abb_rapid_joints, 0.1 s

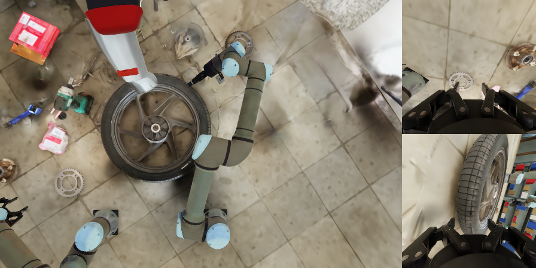R joints 77 -21 22 -49 -52 -70, 766 -175 87, -39 73 -56, -47 37 80, 88. L joints 152 -97 120 -106 -113 109, 149 651 178, 29 -28 -91, 69 72 0, 64. Camera 449 -196 1374, 3 -2 -100, 0 -100 2
T_ROB_R: MoveAbsJ [76.9,-20.7,22.4,-48.8,-51.6,-70.1], vmax, fine, tool0;
T_ROB_R: g_MoveTo 87.6;
T_ROB_L: MoveAbsJ [152.3,-96.9,120.3,-106.4,-113.2,108.5], vmax, fine, tool0;
T_ROB_L: g_MoveTo 63.7;

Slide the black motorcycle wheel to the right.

T_ROB_R: MoveAbsJ [77.4,-21.1,24.7,-51.1,-51.6,-69.8], vmax, fine, tool0;
T_ROB_L: g_MoveTo 63.9;
